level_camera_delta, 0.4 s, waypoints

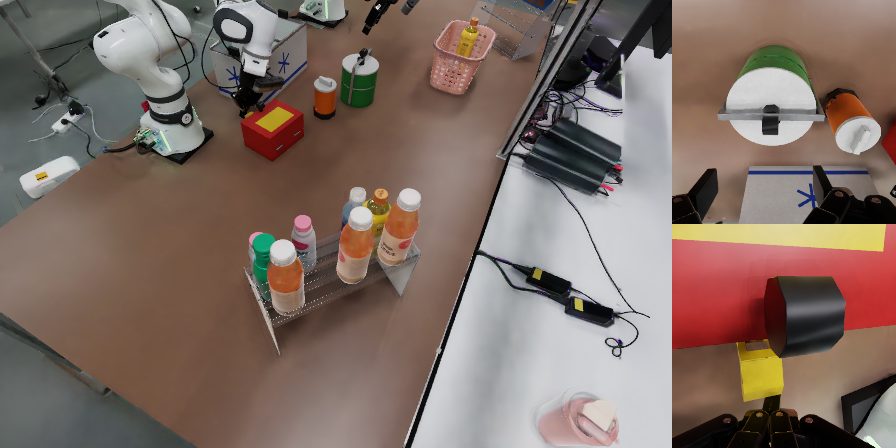R -280 824 1063, -30 94 -18, -57 -33 -75, 0. L 146 598 1252, -33 93 18, -43 2 -90, 80. Camera 877, 4 81 59, 100 -5 0

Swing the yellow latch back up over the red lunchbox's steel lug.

R516491492494493489501 L500500500500500500499
